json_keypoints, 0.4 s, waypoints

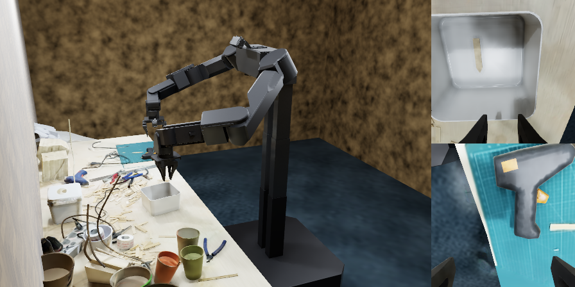R 524 -362 111, -1 -1 -100, 99 -17 -1, 77. L 595 234 132, 0 1 -100, -99 -17 0, 24. Base. Camera 888 1646 795, -31 -89 -34, -94 33 0
{"right": {"points": [525.0, -361.0, 230.5, 475.7, -353.6, 111.1, 571.4, -369.9, 110.0]}, "left": {"points": [594.9, 233.1, 252.0, 573.0, 230.1, 132.1, 616.3, 237.6, 132.0]}, "base": [0.0, 0.0, 0.000]}

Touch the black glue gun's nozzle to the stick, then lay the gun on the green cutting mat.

{"right": {"points": [525.7, -362.5, 235.5, 476.3, -354.7, 115.5, 574.6, -371.5, 115.4]}, "left": {"points": [594.1, 232.0, 253.0, 572.0, 228.9, 133.0, 616.0, 236.3, 133.0]}, "base": [-0.1, 0.0, 0.001]}
